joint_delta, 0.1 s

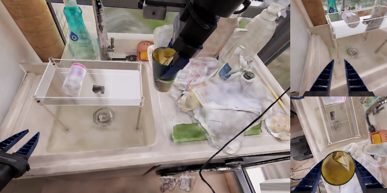R joints -106 -69 73 -101 67 -81 74, 380 -105 248, 7 25 -97, 97 -26 0, 75. L joints 54 49 1 -139 4 6 63, 269 279 64, 86 -26 -44, -29 -96 -2, 29. Camera 115 7 507, 53 -15 -83, -10 -99 12

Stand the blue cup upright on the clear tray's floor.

R480625502636506478424458 L500500500500500500500501
